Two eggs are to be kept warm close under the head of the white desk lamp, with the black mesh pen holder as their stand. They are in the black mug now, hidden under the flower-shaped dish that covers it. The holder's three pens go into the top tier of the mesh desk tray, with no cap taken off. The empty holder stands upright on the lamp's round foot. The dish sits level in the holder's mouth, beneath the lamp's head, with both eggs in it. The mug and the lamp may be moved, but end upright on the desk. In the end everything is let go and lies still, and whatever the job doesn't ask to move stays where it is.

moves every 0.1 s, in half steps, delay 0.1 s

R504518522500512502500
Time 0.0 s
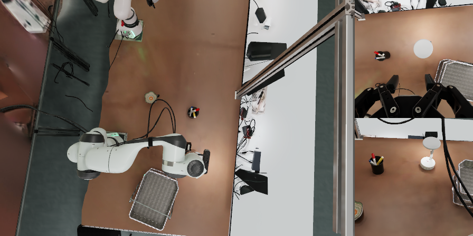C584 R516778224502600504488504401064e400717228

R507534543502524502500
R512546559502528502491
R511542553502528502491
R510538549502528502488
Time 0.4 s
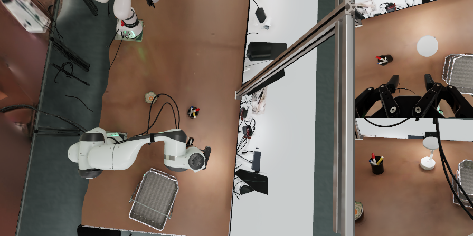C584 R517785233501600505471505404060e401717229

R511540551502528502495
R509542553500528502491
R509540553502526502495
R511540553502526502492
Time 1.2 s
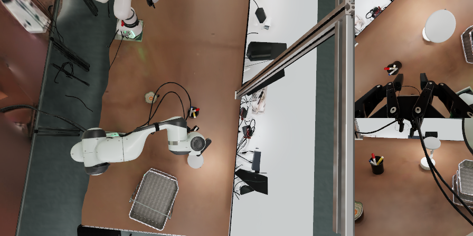C584 R521802254500600508435506424039e405718233

R511540551502528502500
R511540551502528502494
R511540551502528502500
R511540553502528502500
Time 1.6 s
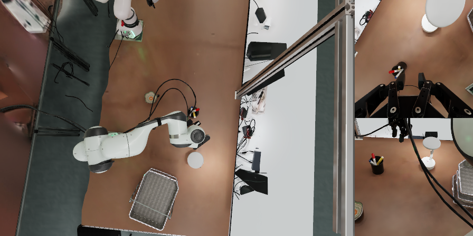C584 R523811265500600509420505440031e408720235

R511540553502528502500
R511540551501528504500
R511540551501526504500
R511540553502526502500
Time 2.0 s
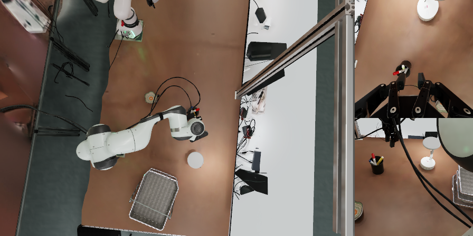C584 R525819276499599510409504458030e412722238

R513538552502528502500
R509540551502528502500
R511540551502528502500
R513540552502528502500
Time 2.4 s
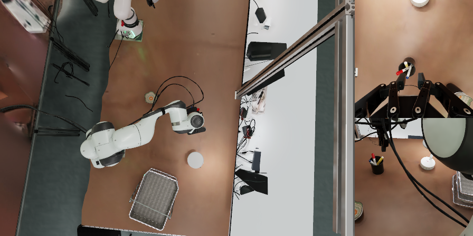C584 R527828287500599512403503478030e416725242

R511540553502528502500
R512536549502526502500
R510530539500520502500
R508520529500516502500
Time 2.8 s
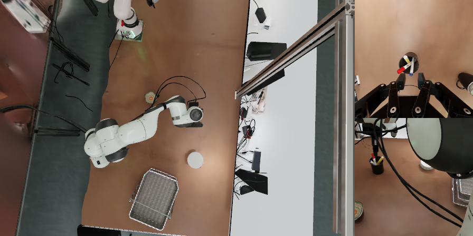C584 R528836298501599513400501497030e420728246

R505510515500510500500
R504510511500508500500
R505510513500510500500
R506514517502508500500
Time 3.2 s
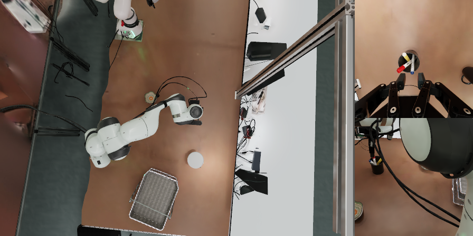C584 R529839302501599513400500505030e422730248

R505510515502506500500
R504508509500506500500
R504506511500508500500
R505508513500508500500
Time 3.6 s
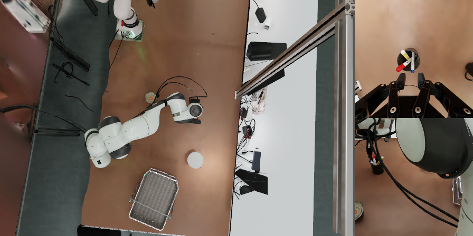C584 R530841305502599514401500510030e423731249

R506508509
R505504503
hold
hold
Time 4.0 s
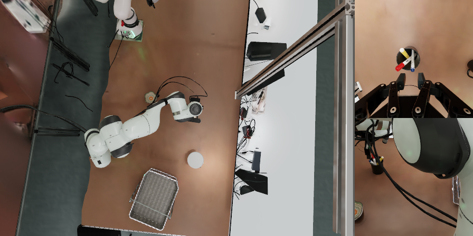C584 R530843306502599514401500512030e424732250

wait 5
R501528504500494500500
R501554506500486500500
R502568508500490500500
R504554509502496500500
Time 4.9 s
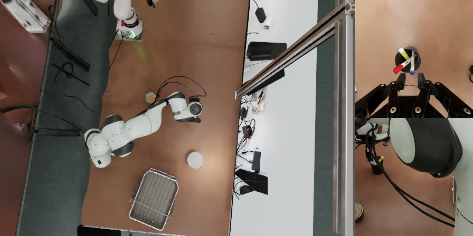C584 R530850307501599513400500507030e426734251

R501526506
R501516504
R500510502
R498508502
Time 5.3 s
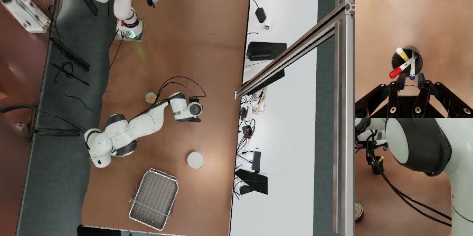C584 R530856308501599514400500506030e429737253

R500502502500500500469
R500500500500500500469
R500500500500500500471
R500502500500500500478
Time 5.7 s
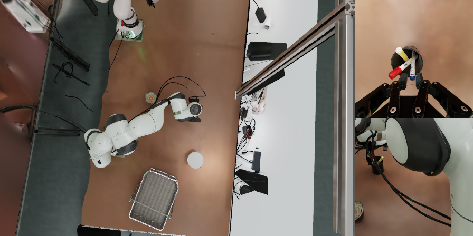C584 R531857308501599514400500506018e429737253

R498502500500500500485
R498502500500500500487
R499464513500500500487
R501424524500500500487
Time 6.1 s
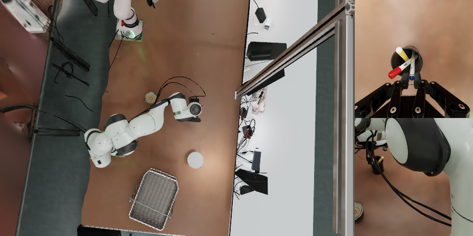C584 R531856308501599514400501506013e428737253

R501392533
R500396529
R501412526
R502412528
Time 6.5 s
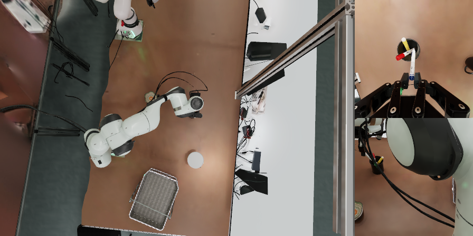C584 R531836315502599514400501506013e424733253

R501444514
R500482500
R503510493
R502504502
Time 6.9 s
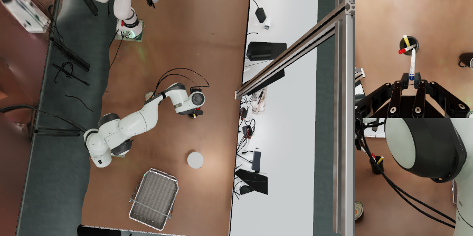C584 R531828317501599514400500507013e423732253

R498494502
hold
hold
hold
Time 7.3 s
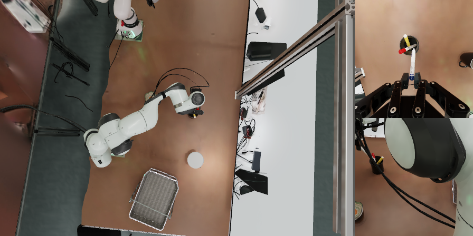C584 R531828317501599514400500506013e422732253

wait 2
R493486475496500501490
R485474448492502502490
R476466433491502504490
R475470438493504504490
R477482439492502502490
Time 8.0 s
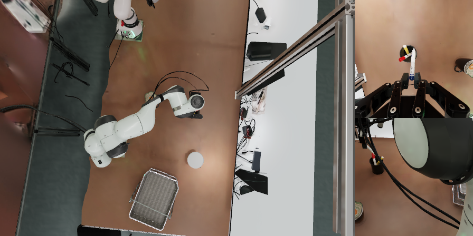C584 R528822307500600509400499508013e419728250

R478486435492502500490
R476490433490502502490
R476492433488504502490
R478496435488504502490
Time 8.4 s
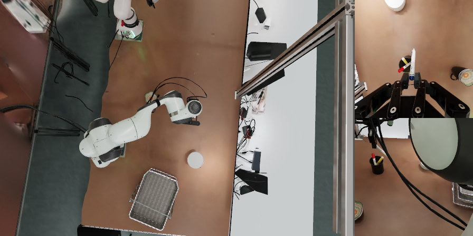C584 R523819293499600502400498510013e413724246

R476496435488504502490
R474496434490504502490
R476498433490504502490
R476500433490502502490
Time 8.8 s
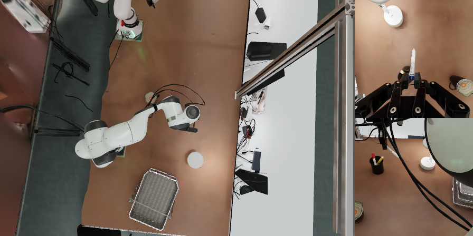C584 R519819280497600495401497513013e408721242

R478500433490502502490
R478500433490502502490
R476498433490504502490
R476498435490504502490
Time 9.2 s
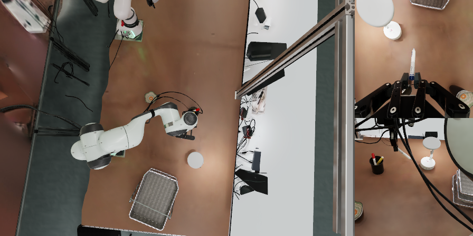C584 R514819265495599488401497515013e404718239

R476500435490502500490
R478500433490502500490
R478500433492502502490
R478498433492504502490
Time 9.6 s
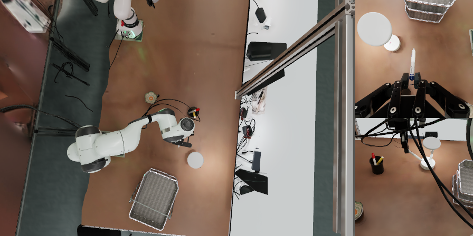C584 R509819251493598481402497517013e399716235

R478500433490504502490
R476498435490502502490
R476500435490502502490
R478498433490502502490
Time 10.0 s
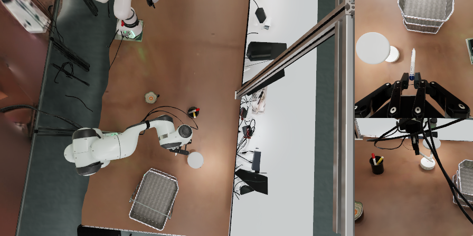C584 R505819237491596475402496520013e395715233

R478498433490504502490
R478498435490504502490
R478498435490502500490
R476500435490502500490
